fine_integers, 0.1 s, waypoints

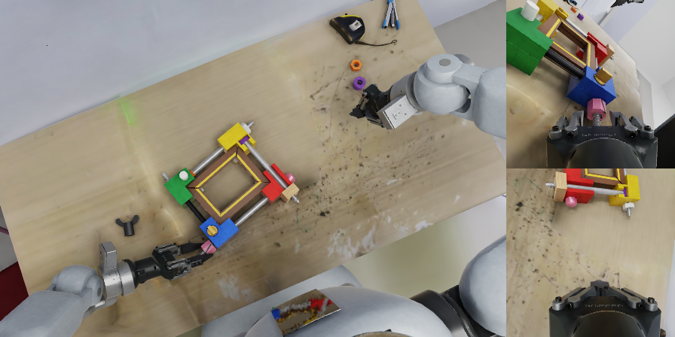R 392 -317 139, 28 27 -92, 92 19 34, 0. L 260 114 24, -8 -91 -40, -73 -22 65, 43. Camera 145 41 1239, 20 -9 -98, -42 -91 0
39155,-31705,13891,18699,23747,6122,0,25969,11408,2355,18210,-8476,4569,4278

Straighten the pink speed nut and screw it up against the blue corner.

39177,-31759,13937,18703,23740,6123,0,26275,11116,2704,18224,-8706,4415,4322
